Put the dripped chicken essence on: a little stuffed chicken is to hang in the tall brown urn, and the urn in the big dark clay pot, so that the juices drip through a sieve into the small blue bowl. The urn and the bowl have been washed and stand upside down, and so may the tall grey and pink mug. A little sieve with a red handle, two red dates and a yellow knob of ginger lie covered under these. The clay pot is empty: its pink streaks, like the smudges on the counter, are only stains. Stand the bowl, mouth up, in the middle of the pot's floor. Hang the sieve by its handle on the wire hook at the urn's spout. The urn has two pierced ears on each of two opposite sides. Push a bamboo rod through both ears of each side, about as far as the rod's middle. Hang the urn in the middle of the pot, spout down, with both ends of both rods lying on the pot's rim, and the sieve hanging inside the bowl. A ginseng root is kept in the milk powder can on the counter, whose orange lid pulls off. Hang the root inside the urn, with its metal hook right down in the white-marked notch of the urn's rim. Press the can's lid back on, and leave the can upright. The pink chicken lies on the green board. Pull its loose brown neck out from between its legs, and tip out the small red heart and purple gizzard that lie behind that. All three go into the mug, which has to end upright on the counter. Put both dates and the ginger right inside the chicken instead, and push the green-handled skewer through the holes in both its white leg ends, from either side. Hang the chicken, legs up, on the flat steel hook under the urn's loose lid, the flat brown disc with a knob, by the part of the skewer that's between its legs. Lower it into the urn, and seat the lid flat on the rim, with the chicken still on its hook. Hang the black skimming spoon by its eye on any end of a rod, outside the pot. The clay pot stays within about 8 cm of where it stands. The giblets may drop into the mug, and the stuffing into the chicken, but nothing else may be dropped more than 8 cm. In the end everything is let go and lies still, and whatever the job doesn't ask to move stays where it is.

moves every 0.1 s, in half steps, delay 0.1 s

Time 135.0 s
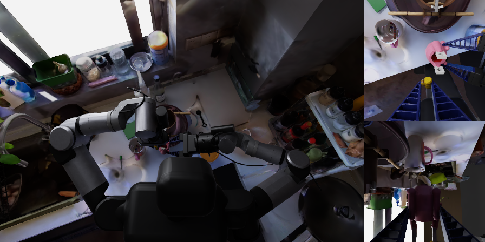C570 R481759312413549501500501400049e603714283 L472738309503600495600497503019e407681304

L532512520507506505490
L514510510e516480499
L505502503e503478493
L498498502
hold
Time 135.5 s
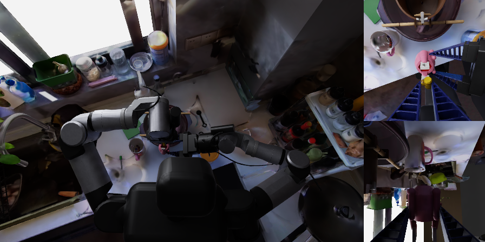C570 R481759312413549501500501400049e603714283 L478740312500600499600500499019e416678306

hold
L498514498
L498528498502500498490
L496536499
L498536498e493500497
L498536498e498496498
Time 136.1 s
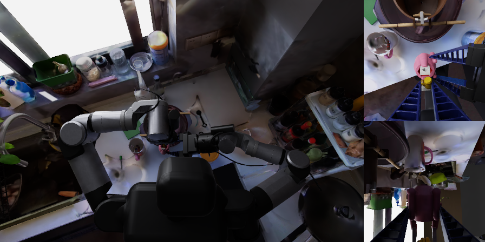C570 R481759312413549501500501400049e603714283 L478745312501600500600499499019e414680306

L496534499
L498524498
L500516498
L500508500500500500514
L500504498500500500510
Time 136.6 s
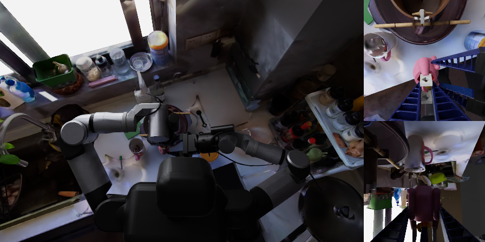C570 R481759312413549501500501400049e603714283 L477751312501600500600499499019e414680306

L500502500500500500508
hold
hold
hold
hold
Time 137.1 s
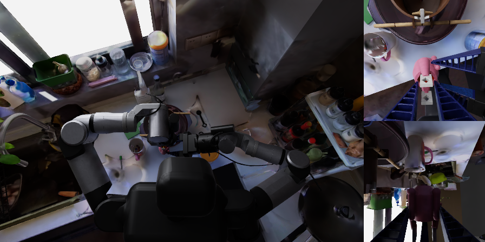C570 R481759312413549501500501400049e603714283 L477751312501600500600499499028e413680306

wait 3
L500482500
L500466500
L488446500
L474438501504498499500
L449460501508496499500
L428486497508496499500
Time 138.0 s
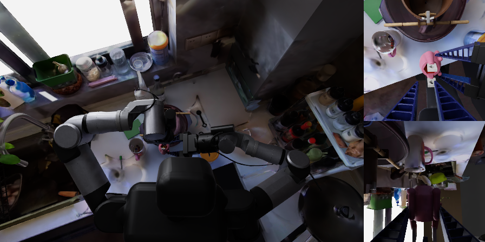C570 R481759312413549501500501400049e603714283 L473741312501600501600499500028e409676302

L411520494506496499500e412498443
L407542495508494499500e409508436
L403558494508492499500
L409564491506494499500
L413570490506494499500
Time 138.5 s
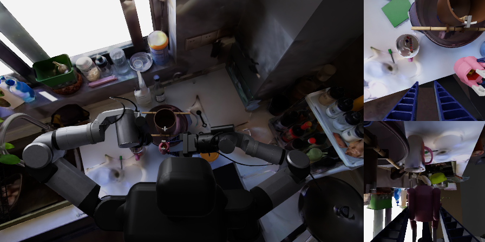C570 R481759312413549501500501400049e603714283 L451749312503600509600496505028e389677287

L417572489506494499500
L419576489506494499500
L422578488506494499500
L428584487506492499500
L433588488506492499500
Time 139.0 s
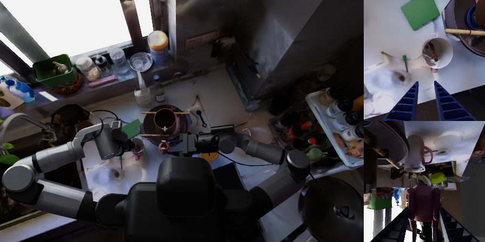C570 R481759312413549501500501400049e603714283 L430768312504598518599494510028e376681269

L441594487504494499500
L447596488504492497500
L457602490506490497500
L462604491506492499500
L479584488502494498500
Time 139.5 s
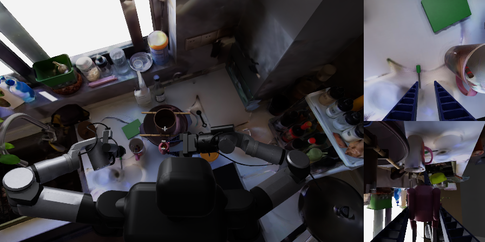C570 R481759312413549501500501400049e603714283 L416792312504597526598492516028e372685262

L486560490502494500500
L495530497
L499510494e497512494
Le497506493
hold
